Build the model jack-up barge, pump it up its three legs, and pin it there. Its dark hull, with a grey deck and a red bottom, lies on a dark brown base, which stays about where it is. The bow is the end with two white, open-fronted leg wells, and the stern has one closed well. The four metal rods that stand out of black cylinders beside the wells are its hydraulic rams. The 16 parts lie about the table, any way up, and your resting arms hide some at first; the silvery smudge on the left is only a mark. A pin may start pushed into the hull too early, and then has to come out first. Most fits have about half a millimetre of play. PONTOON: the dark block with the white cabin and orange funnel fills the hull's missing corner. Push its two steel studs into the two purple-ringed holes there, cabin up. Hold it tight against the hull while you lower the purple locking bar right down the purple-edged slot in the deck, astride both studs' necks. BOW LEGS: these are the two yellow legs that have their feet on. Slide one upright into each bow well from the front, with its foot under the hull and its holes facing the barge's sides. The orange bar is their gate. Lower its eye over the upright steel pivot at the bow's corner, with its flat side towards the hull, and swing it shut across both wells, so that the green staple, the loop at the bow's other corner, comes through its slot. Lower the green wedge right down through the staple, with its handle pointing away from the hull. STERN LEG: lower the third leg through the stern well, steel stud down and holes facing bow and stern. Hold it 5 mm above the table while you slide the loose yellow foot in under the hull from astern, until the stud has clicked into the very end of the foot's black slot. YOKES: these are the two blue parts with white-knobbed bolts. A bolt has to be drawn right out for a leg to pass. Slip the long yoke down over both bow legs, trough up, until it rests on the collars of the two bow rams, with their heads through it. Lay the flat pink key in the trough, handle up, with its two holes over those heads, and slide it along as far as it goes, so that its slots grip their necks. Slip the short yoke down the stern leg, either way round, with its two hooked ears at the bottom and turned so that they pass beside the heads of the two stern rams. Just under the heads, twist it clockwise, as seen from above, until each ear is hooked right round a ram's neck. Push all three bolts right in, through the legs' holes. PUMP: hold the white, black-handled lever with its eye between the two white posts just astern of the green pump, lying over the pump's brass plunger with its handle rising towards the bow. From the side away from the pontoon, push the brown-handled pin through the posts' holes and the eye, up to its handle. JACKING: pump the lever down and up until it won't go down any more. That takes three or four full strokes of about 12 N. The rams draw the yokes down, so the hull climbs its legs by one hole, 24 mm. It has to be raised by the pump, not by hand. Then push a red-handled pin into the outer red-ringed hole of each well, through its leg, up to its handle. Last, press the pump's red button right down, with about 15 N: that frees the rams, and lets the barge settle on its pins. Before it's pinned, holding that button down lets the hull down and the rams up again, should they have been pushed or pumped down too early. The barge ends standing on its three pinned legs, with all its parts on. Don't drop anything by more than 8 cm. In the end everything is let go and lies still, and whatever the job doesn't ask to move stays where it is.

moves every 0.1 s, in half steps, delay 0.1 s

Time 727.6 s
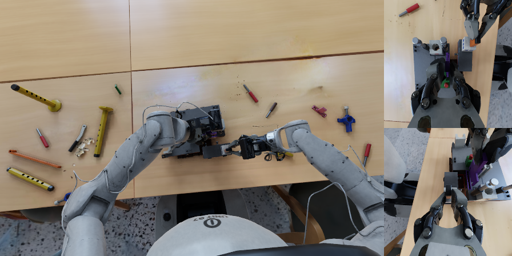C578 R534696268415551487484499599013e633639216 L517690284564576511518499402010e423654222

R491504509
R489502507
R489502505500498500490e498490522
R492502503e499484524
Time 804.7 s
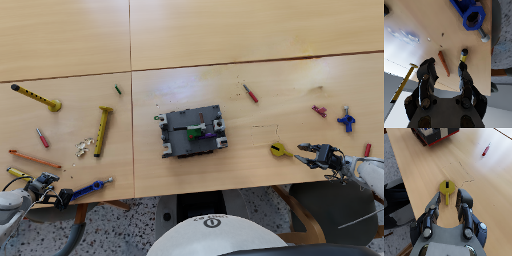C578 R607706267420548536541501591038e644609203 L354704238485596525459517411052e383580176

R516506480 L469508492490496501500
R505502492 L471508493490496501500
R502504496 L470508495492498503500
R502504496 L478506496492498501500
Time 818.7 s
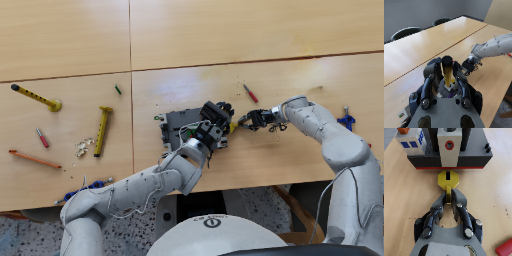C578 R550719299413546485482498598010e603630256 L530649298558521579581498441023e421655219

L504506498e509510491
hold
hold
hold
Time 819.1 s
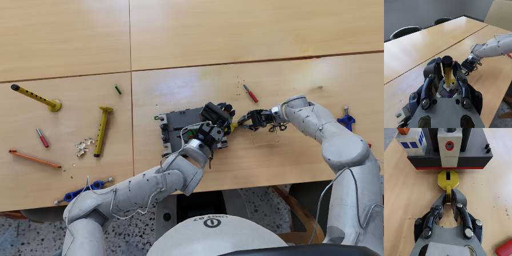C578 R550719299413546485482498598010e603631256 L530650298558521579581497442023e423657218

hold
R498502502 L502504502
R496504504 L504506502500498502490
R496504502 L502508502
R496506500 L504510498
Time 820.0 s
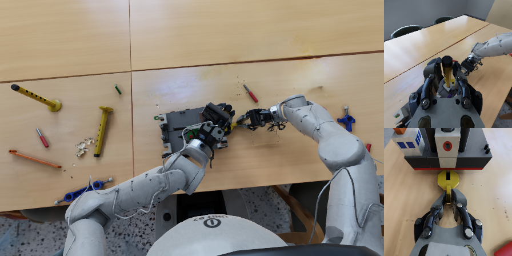C578 R549720300413546485482498598010e602631256 L531653298556521580582498443023e423657217

L500510500
L500510500
L500506498
hold
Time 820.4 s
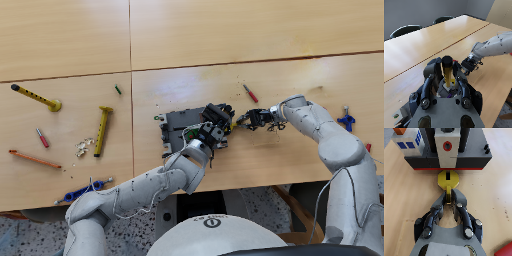C578 R549720300413546485482498598010e602632256 L531654298556521580582497443023e423658217

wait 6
L500502500
L500504500500498498490
L500506500
L500508500
L500506500
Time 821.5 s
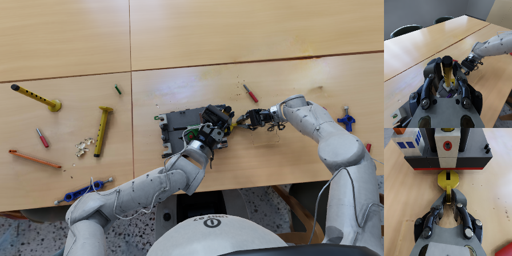C578 R549720300413546485482498598010e602632256 L531655298556521580582497443023e423658216

L500508500
L500510500
L500512500
L500510500
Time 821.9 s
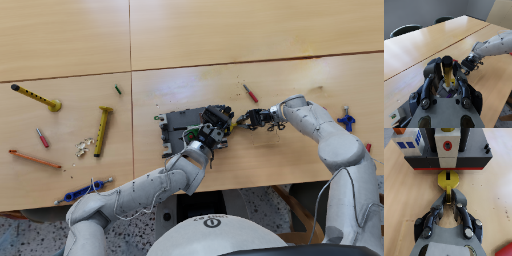C578 R549720300413546485482498598010e602632256 L531656298556521580582497443023e424658215

L500510500
L500512500
L500516500
L500512500
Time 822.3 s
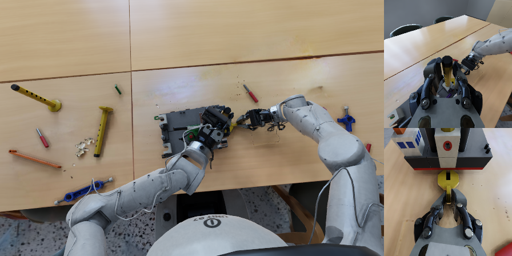C578 R549720300413546485482498598010e602632256 L531658298556520580582497443023e424659215

L500512502
L500512502
L500514500
L500512500
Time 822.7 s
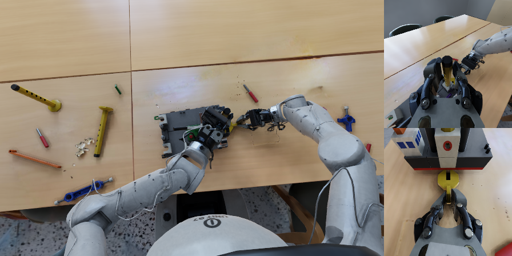C578 R549720300413546485482498598010e602632256 L531660298556520580582497443023e424659214

L500512500
L500514500
L500514500
L500512500
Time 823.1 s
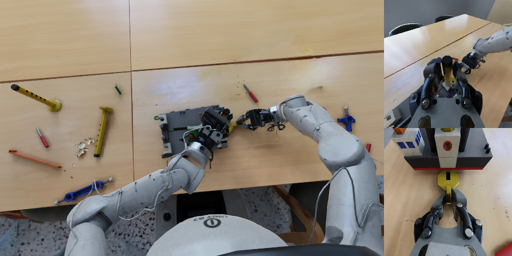C578 R549720300413546485482498598010e602632256 L531662298556520580582497443023e424659213

L500512500
L500514500
L500514500
L500510500
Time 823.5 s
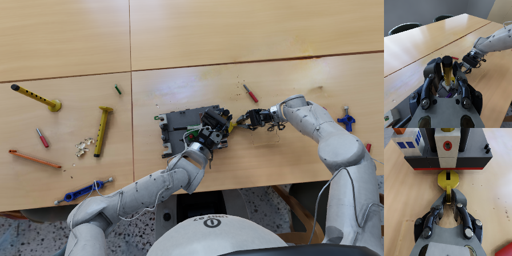C578 R549720300413546485482498598010e602632256 L531664298556520580582497443023e424660212

L500512502
L500514502
L500516500
L500512500
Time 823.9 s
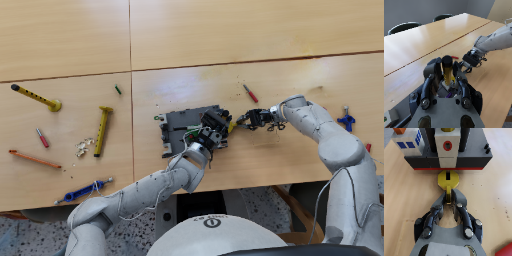C578 R549720300413546485482498598010e602632256 L531666298556520580582497443023e424660212

L500512502
L500512502
L500514500
L500512500
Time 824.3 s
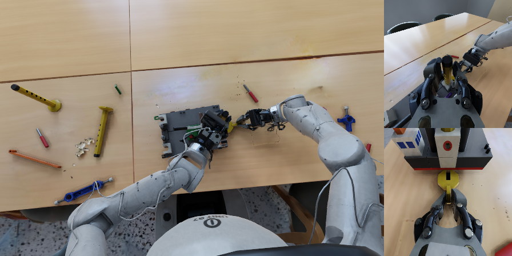C578 R549720300413546485482498598010e602632256 L531668298556520580582497443023e424660211

L500512502
L500514502
L500514500
L500510500
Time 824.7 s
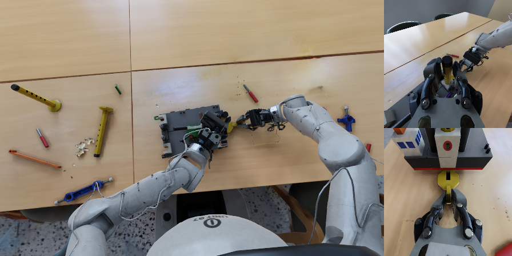C578 R549720300413546485482498598010e602632256 L531670298556520580582497443023e424661210

L500512502
L500514502
L500516502
L500512500
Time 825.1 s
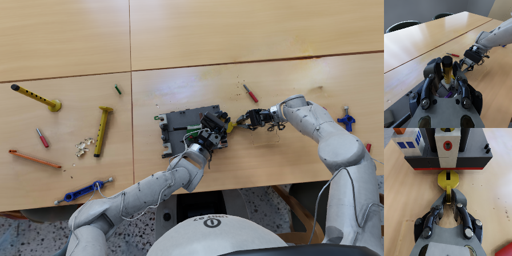C578 R549720300413546485482498598010e602632256 L531672298556520580582497443023e424661210

L500510500
L500510502
L500510502
L500506500
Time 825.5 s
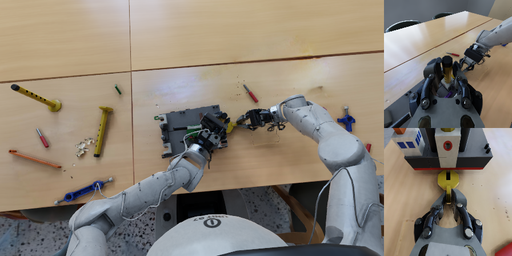C578 R549720300413546485482498598010e602632256 L531674298556520580582497443023e424661209

hold
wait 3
R496502500500498498490
R494502499
R492502497
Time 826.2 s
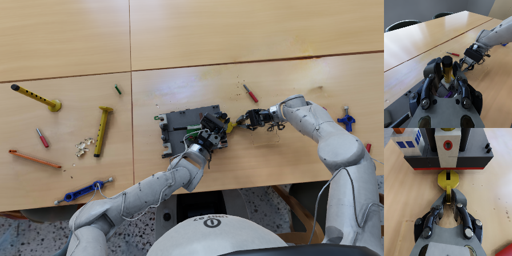C578 R548720300413547485482498598010e602632256 L531674298556521580582497443023e424661209

R492500499
R492498499
R492498499
R494498499
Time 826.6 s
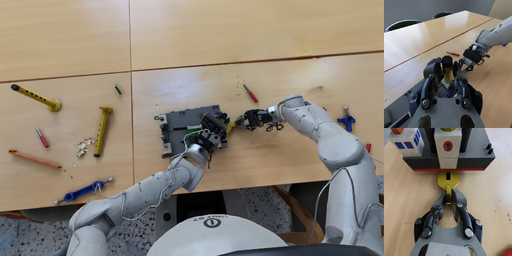C578 R547720300413547484482499598010e601631256 L531674298556521580582497443023e424661209

hold
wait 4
L502502502
L502504502
L500504500
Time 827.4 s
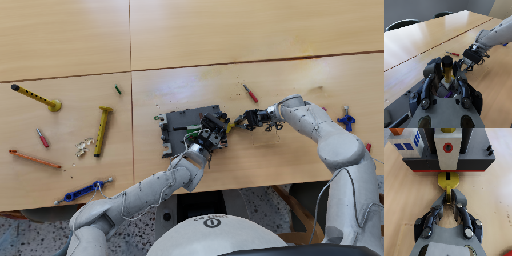C578 R546720300413547484481498598010e601631256 L531675298556521580582497443023e425661209

L500502500
L500502500
L500504500
L500506500
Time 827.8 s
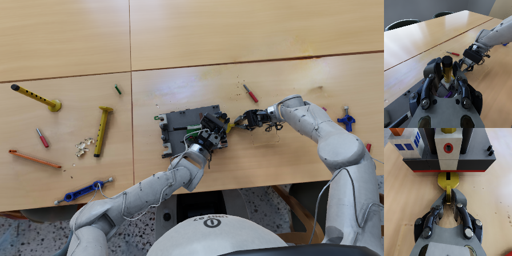C578 R546720299413547484481498598010e601631256 L531675298556521580582497443023e425661209

L500508502
L500506500
L500500500
hold
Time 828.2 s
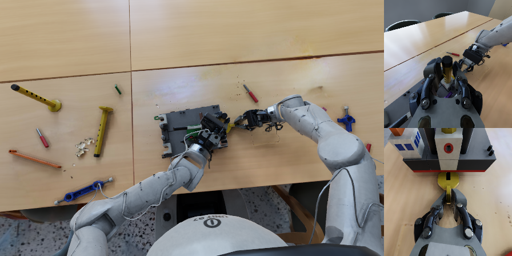C578 R546720299413547484481498598010e601631256 L531676298556520580582497443023e425661209

hold
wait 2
R498500500
R494500499
R490500499
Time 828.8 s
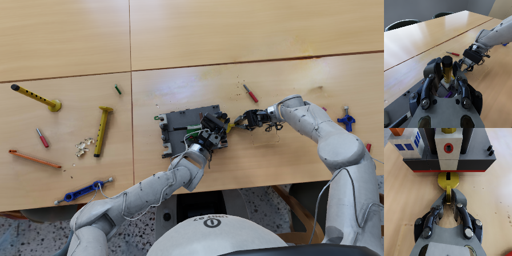C578 R546720299413547484481498598010e601631257 L531676298556521580582497443023e425661209

R488500499
R486500498
R484500498
R500500500
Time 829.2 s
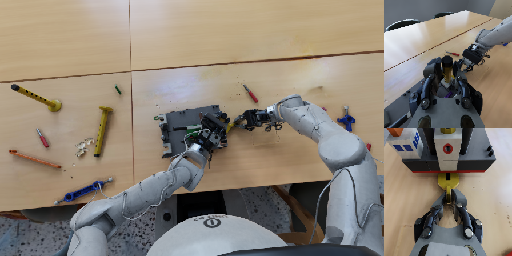C578 R546720300413548485482498598010e601631257 L531676298556521580582497443023e425661209

R500500500
hold
hold
hold
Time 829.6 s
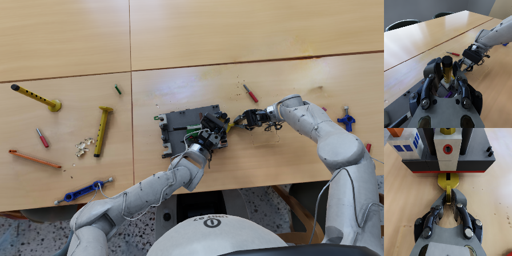C578 R545720300413547484481498598010e601631257 L531675298556521580582497443023e425661209

L500498500
R500502500
R502502500500500502490
hold
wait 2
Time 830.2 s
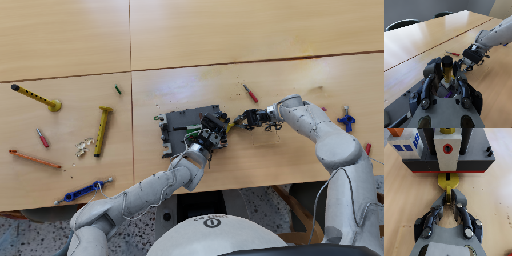C578 R545720300413546484482498598010e600632256 L531675298556521580582497443023e425661209

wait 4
R498502498498500502490
R494502497
R492502497
R488502497500498502490
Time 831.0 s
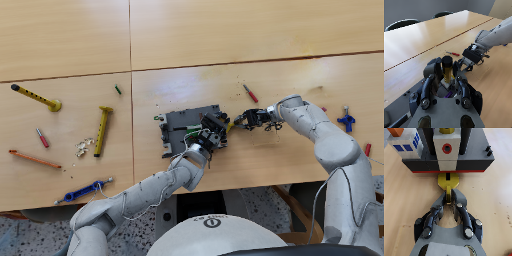C578 R546720300412545484482498598010e600633256 L531675298556521580582497443023e425661209

R483502494
R500500500500500500490
hold
hold
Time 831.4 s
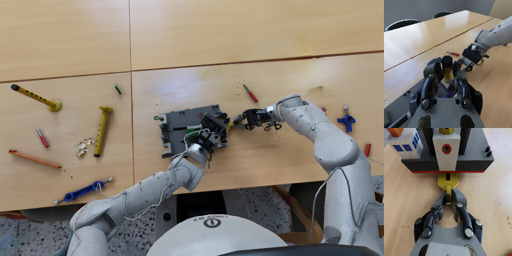C578 R545720300412545484482498598010e599633256 L531675298556521580582497443023e425661209

hold
L500498500
R502502496500502502490 L500496500
L500496500
L502494498
L502494500
L500494500
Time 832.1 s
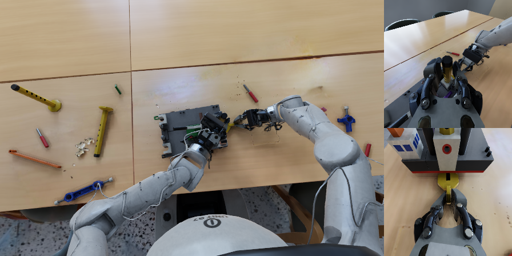C578 R546720300412545485482498598010e600633256 L531675298556521580582497443023e425661209

L500496500
L500496500
L500496500
L502496500
L502496500
L500496500
L500496500
L500496500
L500496500
L500496500
hold
R498500500
hold
R498500500
R496500500
R496500500
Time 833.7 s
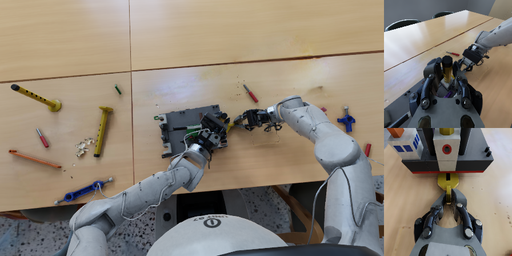C578 R545720300411544485483498599010e600633256 L531675298556521580582497443023e425661209

R494500499
R494500499
R494500499
R500500500
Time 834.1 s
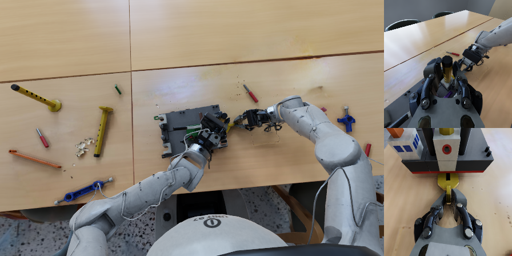C578 R545720300412544486483498599010e600633256 L531675298556521580582497443023e425661209

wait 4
R500498498 L502502500
R502498498
hold
hold
hold
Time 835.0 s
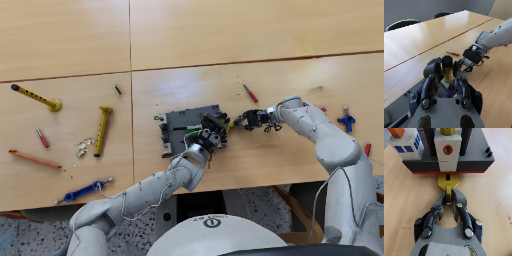C578 R545720300412544485483498598010e600633256 L531675298556521580582497443023e425661209

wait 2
R500500500 L498504500
R496500500 L498504502
R492500499 L498504502
R490498499 L498504500
R486498498
R484498500
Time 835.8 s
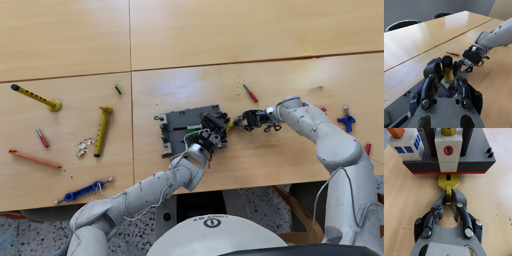C578 R545720299412545485482498598010e601632256 L531675298556520580582497443023e425661209

R486498500 L498504500
R486498500 L498504500
R484498500
R486498500
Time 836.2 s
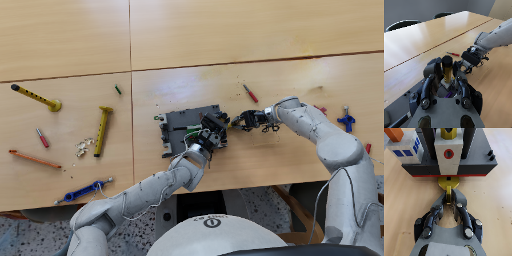C578 R542720299412545485482498598010e601632256 L531675298556520580582497443023e425661209

R486498500
R486498500
R486498502
R486498502
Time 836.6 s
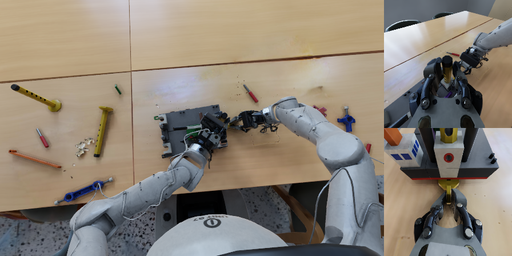C578 R541720298412545485482498598010e601631257 L531675298556520580582497443023e425661209

R486500500
R484500500
R486498500
R486498500
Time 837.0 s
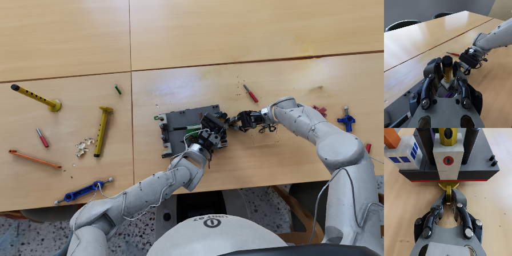C578 R539720298412545485482498598010e601631257 L531675298556520580582497443023e425661209

R488498501
R488498501
R488496501500500504490e487498507
R490496501e485498506
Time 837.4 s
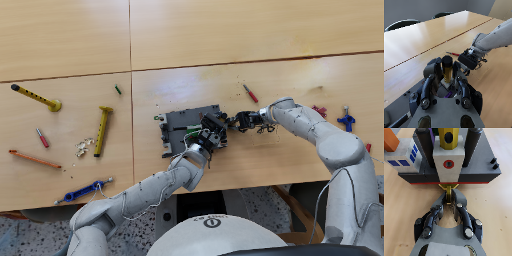C578 R537720298412544485482498598010e600631257 L531675298556521580582497443023e425661209

R488496499
R488496501
R488496501
R490496501
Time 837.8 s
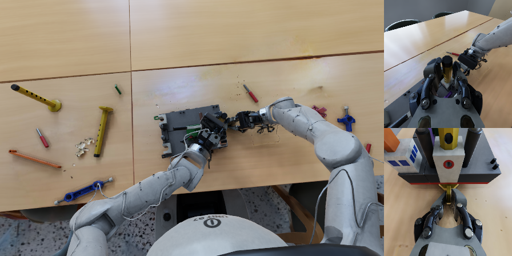C578 R537720298412544485482498598010e599630258 L531675298556521580582497443023e425661209

R490496501
R490496501
R490496501
R490496501
R490496501
R490496501
R490496501
R490496501500500502520 L500500500500500498522
R490496501500500502520 L500500500500500498522
R490496501500500502517 L500498500500500500519
R494496503
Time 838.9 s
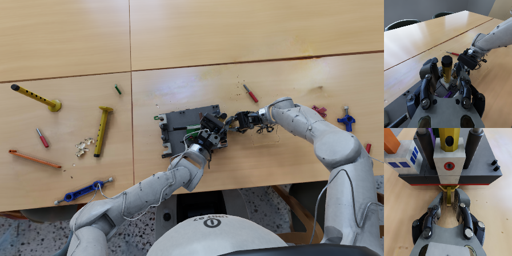C578 R536720297412544484482499598027e599630258 L531676298556521580582496443042e425661209

R494496503 L500496502
R496498502 L500496502
R498498504 L500496502
R521480506 L484484482
R545462509 L470472462
